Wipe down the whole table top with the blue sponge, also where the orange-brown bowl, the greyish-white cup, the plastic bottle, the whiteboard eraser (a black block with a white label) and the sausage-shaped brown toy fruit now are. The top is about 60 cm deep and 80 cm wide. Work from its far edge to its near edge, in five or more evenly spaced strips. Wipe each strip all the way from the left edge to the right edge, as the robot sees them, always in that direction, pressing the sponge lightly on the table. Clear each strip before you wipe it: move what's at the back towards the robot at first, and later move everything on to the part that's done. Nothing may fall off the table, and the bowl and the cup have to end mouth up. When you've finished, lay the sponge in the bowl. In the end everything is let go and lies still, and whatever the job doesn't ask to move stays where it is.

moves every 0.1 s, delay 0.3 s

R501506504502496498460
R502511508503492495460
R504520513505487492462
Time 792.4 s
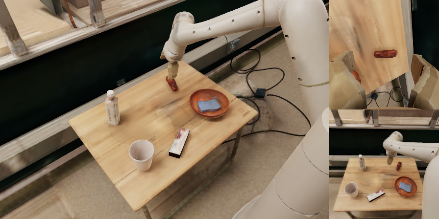C546 R503677488479590537539543419143e594576421

R503525517506483490481
R504531520507481488493
R504535522508480488500
R505538524508480488500
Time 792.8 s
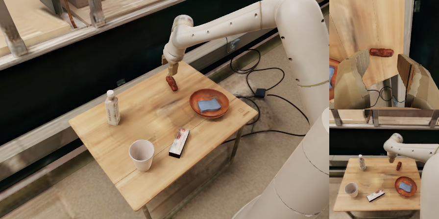C546 R504683493481590540559543431091e592579424

R507539526507480487500
R507537526507480487500
R506535526508480488500
R506531524508480488500
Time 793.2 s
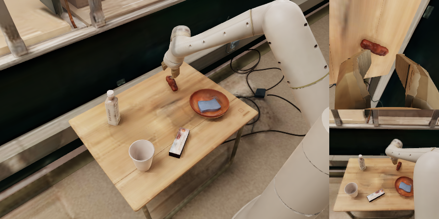C546 R506697503484588545584537459091e586586428

R506529523507480487500
R505524523508479488500
R505522522508479488500
R506517519507482488500
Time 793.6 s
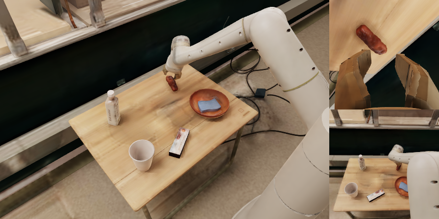C546 R509709514484585551597523492091e581594432

R504514517507483490500
R502509513505487492500
R503507509503491494500
R500503505502495497500
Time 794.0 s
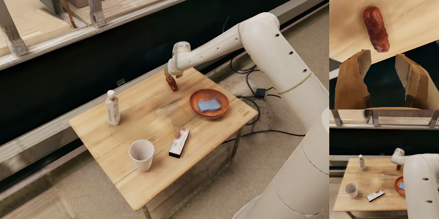C546 R510716522482581556597506523091e579599435

R500502502
hold
hold
hold
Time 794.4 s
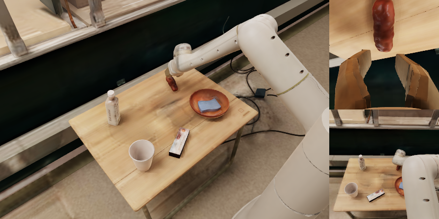C546 R511718525482581557595500531091e578601436

hold
R502512497500498500500
R504524494500496500500
R506532494
R504532497
R502526498
R501520498
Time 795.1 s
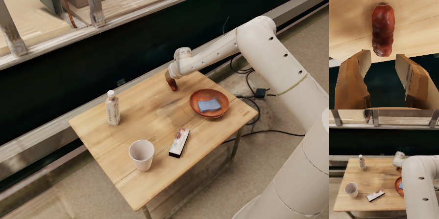C546 R511723524480580557594499534091e577603436

R500510499500500500460
R499504499500500500460
R499501499500500501460
R499500499500500500460
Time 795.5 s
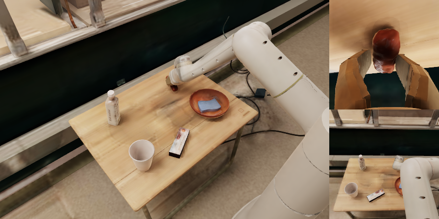C546 R512733523480580556594499534076e575609438

R500501499499500500460
R500501499499500500461
R501501499500500500461
R501501500500500500461
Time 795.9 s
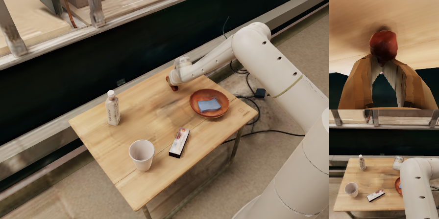C546 R512733523480580556594499534039e575609438

R500492500
R500483500
R500473501
R500469502
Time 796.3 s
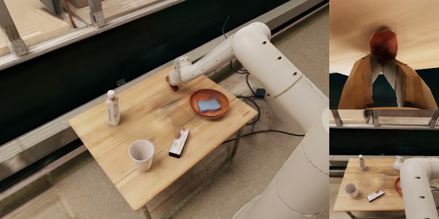C546 R512733523480581556594500534039e576608438

R500479503
R500490502
R501497501
R501497502
